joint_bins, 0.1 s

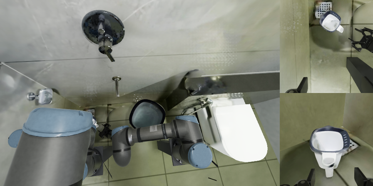R joints 3 -201 -70 53 60 20, 233 349 172, 46 71 -54, 84 -54 1, 67. L joints -7 -75 -161 -34 90 83, 157 494 600, 0 0 -100, 1 -100 0, 87. Camera 121 26 1457, 34 -9 -94, -9 -99 6

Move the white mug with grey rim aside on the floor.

128 127 129 127 128 128 193 128 128 128 128 128 128 255
